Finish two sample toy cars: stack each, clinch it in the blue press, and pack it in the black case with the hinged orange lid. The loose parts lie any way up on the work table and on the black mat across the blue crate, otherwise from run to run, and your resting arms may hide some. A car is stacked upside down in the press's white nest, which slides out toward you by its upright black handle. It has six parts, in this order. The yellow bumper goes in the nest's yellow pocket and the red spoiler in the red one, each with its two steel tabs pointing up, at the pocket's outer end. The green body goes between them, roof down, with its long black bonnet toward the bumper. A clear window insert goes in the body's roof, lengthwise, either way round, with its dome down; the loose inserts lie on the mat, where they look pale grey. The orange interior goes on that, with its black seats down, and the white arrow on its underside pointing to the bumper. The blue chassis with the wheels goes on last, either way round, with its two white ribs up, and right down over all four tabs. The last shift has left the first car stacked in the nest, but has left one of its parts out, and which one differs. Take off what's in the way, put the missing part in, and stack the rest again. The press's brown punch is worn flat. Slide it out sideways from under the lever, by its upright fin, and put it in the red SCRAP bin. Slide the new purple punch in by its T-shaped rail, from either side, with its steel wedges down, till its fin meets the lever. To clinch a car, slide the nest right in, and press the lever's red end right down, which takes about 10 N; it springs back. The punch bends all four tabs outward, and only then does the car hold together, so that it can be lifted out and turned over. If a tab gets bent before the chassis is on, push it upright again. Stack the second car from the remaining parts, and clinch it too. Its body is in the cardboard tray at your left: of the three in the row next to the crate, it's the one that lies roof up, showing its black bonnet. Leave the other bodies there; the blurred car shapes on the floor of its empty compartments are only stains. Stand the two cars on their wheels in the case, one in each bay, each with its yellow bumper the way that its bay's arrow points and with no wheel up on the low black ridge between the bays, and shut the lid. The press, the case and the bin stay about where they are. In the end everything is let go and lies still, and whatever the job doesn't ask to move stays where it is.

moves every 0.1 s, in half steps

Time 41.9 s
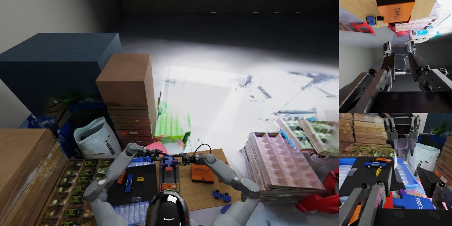C545 R503784399401512511510492599046e615736318 L502778399593537497508489599026e393748321

R483498503
R492496503501500503468
R496496500501500503468
R499498502500500500478
R501498503500500500490
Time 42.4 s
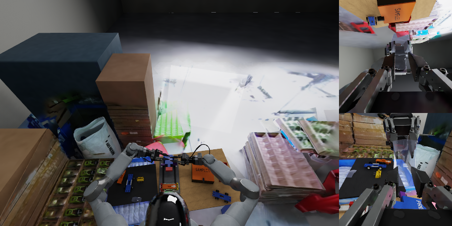C545 R502784399401511511510492599024e614738318 L502779398593537497508489599026e393748321

R501498503500500500490
R500498500500500500490
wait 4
L499500502500500500514
L499500502500500500513
L500500500500500500510
hold
